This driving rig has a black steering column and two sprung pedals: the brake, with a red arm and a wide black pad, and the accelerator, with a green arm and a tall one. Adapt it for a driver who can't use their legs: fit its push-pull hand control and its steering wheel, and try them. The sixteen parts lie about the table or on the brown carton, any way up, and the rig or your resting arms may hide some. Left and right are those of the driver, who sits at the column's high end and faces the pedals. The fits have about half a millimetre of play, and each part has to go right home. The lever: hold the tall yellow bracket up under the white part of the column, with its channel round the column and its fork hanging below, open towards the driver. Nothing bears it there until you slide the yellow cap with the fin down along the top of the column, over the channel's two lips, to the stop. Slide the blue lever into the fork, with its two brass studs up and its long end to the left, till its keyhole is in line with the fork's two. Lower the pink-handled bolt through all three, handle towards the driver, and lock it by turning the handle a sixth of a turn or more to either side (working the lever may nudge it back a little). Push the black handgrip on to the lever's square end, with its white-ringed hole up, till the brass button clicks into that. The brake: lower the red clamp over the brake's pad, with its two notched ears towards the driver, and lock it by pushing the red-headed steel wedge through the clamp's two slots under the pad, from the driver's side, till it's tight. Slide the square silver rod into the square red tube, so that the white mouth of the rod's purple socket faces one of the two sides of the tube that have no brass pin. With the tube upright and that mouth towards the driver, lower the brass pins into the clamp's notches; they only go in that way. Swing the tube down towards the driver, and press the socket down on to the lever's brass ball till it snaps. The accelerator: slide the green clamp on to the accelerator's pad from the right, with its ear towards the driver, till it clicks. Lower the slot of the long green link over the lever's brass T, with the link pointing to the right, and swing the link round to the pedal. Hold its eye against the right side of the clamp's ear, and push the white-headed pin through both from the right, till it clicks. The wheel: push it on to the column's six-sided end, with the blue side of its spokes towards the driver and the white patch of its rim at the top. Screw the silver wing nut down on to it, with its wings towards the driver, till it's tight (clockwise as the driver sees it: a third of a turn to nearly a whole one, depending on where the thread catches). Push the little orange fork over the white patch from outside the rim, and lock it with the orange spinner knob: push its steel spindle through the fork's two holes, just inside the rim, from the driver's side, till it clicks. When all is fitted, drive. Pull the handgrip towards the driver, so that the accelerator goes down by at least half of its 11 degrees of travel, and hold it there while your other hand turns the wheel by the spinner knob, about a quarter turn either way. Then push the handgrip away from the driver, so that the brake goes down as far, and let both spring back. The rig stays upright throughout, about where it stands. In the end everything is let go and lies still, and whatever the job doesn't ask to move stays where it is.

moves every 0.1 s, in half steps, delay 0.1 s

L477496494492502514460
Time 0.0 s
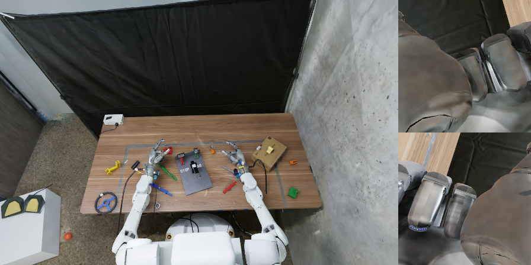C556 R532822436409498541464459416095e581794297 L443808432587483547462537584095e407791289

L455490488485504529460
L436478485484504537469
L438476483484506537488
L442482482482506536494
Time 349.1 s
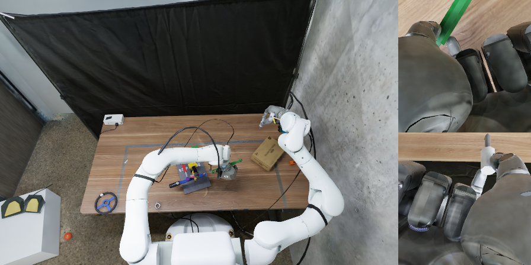C556 R572731421471596503454489412012e615723319 L532801395528564572534563431013e448707350

hold
hold
hold
hold
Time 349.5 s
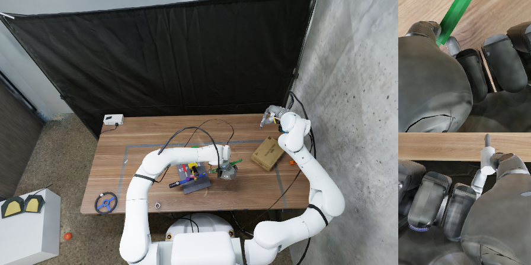C556 R572731421471596503453489412012e615722319 L532802395528564572534564431013e448707350

hold
hold
R497496494496504509491 L482524503500506502490
R492492489489508518491 L465546506500510502490
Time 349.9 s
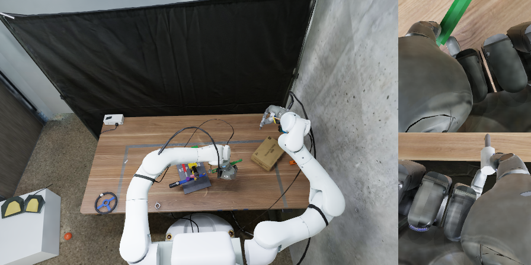C556 R572731421470595503453488413012e615722319 L532802396529563572533564431013e448708350

R490490490488508521491 L452560503499510504490
R491488494489508520491e498472502 L443554500498506502490
R491488494488510521491e500468500 L437546501
R499484494489512518491 L430542505
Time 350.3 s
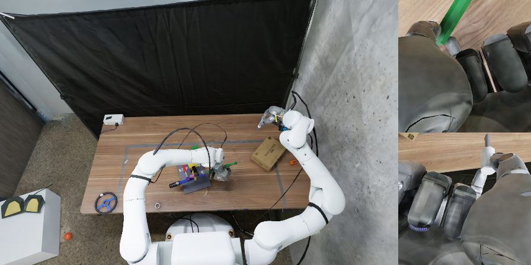C556 R570730419457590497451474417012e615720320 L523811397532563571529565429013e442711351

R499488496492508512491 L452528503
R493492493489508518491 L477512498e492494499
R488490490485512527491e498476500 L497502496e504490499
R488500488479512532491e500478498
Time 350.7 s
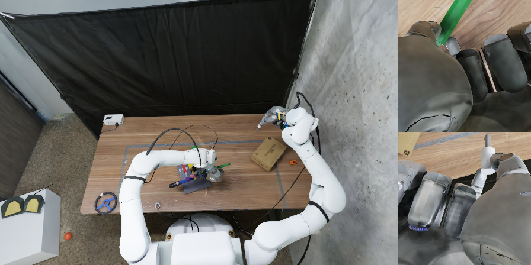C556 R568728417445583493450461423012e614717321 L515816398532564570529564429013e436712351

R498508490479512530491
R498526490479512532491
R492538489478510533491
R492546489478510533491e506514489
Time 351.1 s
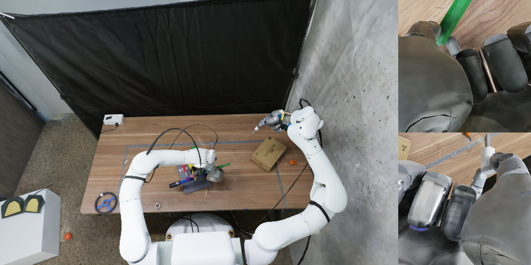C556 R566731414427567487456439434012e614716320 L515816398532564570529564429013e436711350

R494546489478510533491e508512486
R500544490477510531491
R498544490478510533491
R494550489478508535491
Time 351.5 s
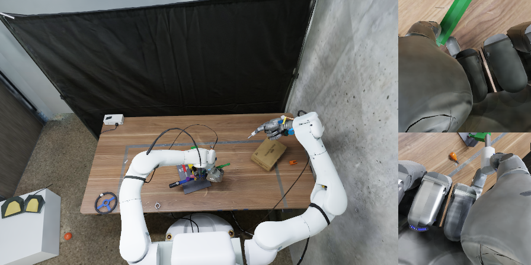C556 R564738411413546482469421447012e615719319 L515816398532564570529564429013e436711350

R496558489478508533491
R498570490478506533491
R496578489478504535491e507532482
R501556494486502521491e506514487
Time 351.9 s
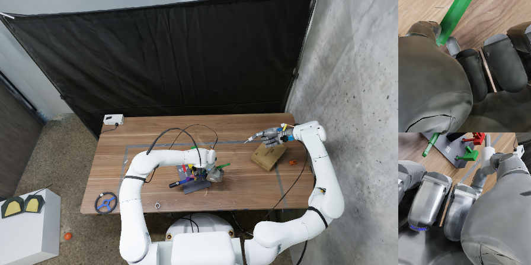C556 R561749409404521480489409460012e616727317 L515816398532564570529564429013e436711350

R505560495485504517491
R494564491484502525491
R499558492485502519491
R501562492484500521491
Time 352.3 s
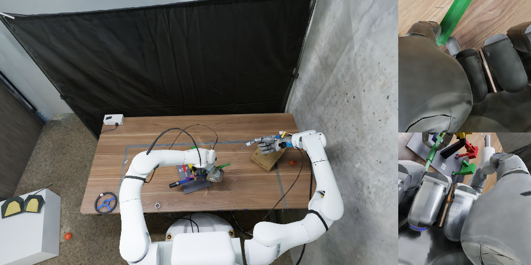C556 R561759407402504480502405470012e617731315 L515816398532564570529564429013e436711350

R492562489483500530491
R494560491486502521491
R492562491485500519491
R488564490485500527491
